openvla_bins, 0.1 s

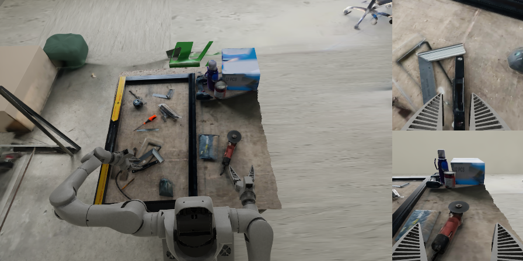R 263 216 1268, 0 -61 79, 100 -1 -2, 119. L -379 223 1433, 44 27 85, 42 78 -47, 45. Camera 1417, -2 -51 -86

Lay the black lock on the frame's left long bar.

128 128 128 128 128 128 253 129 132 136 128 128 128 95
